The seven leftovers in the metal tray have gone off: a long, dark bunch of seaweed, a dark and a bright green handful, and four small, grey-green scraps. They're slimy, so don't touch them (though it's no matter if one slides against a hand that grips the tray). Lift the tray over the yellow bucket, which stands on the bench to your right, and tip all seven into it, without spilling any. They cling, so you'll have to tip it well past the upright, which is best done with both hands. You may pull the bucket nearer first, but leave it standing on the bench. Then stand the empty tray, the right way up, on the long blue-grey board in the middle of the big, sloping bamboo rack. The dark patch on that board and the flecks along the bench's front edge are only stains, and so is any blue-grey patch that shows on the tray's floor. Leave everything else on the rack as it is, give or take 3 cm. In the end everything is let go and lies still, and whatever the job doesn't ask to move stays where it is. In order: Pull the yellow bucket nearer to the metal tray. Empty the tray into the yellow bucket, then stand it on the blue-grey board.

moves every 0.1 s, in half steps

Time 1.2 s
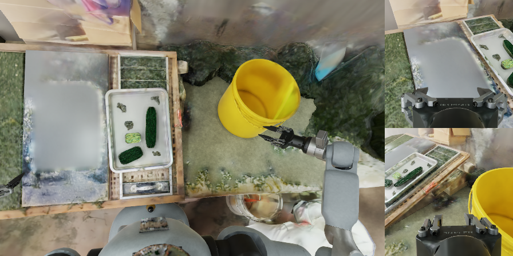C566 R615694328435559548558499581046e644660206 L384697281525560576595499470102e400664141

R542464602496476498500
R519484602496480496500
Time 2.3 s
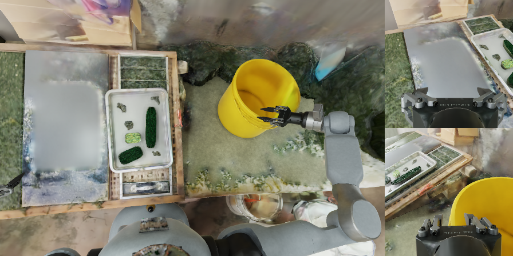C566 R615695349429560537545499589045e645639237 L384697281525560576595499470102e400664141

R482550504496498500495
R486544505498500500490
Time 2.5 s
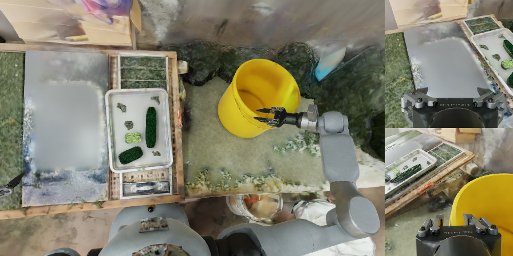C566 R613699350429560536544499590042e644639238 L384697281525560576595499470102e400664141

R488540503498500500493
R492528501500500500491
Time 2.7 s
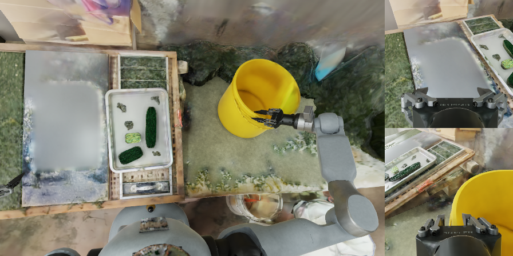C566 R612703351429560536545499590035e644639239 L384697281525560576595499470102e400664141

R494518501500500500495
R496510500500500500467
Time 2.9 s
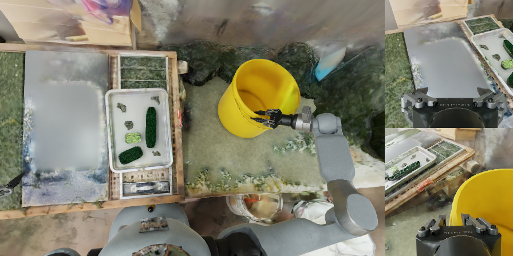C566 R612704351429560536545499589032e644640239 L384697281525560576595499470102e400664141

R498506498498500500469
R496502496498498500481
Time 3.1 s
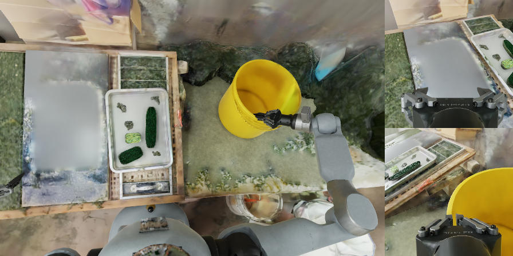C566 R612705351429560536545499589008e644639240 L384697281525560576595499470102e400664141

R500502498500500500493
R499502494498498502494
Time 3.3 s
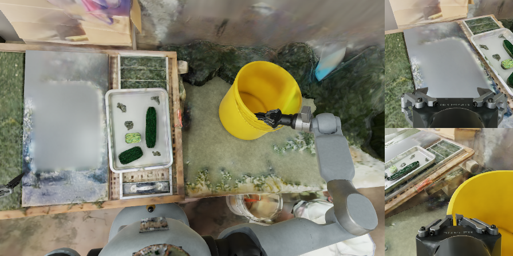C566 R612705351429560536545499589007e644639240 L384697281525560576595499470102e400664141

R498502496498498500494
R498504496
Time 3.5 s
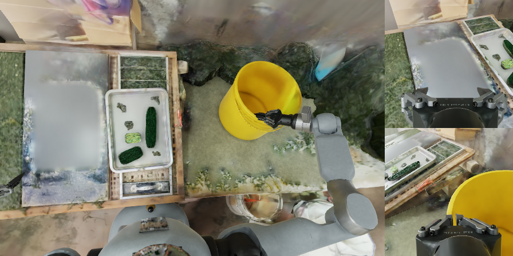C566 R612705351429560536545499589007e644639240 L384697281525560576595499470102e400664141

hold
hold
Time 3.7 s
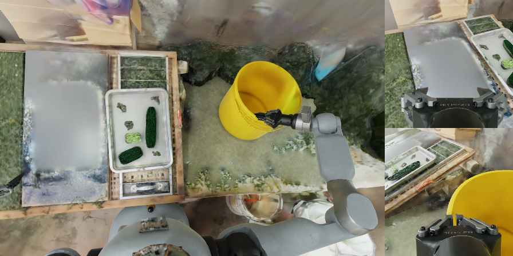C566 R612705351429560536545499590007e644639240 L384697281525560576595499470102e400664141

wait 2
R491498489
R484494481
